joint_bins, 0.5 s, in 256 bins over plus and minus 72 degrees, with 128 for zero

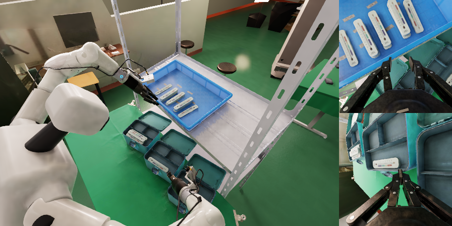R joints 106 -33 -82 49 -44 -79 68, 426 -208 142, 18 68 -71, 11 -73 -68, 0. L joints -148 60 85 -74 86 77 -106, 603 124 357, 56 -29 -78, -49 -87 -4, 43. Camera 178 -517 1047, 44 54 -72, 77 -64 0

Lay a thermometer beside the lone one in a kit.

128 128 128 128 128 128 128 0 133 135 134 164 142 117 126 111
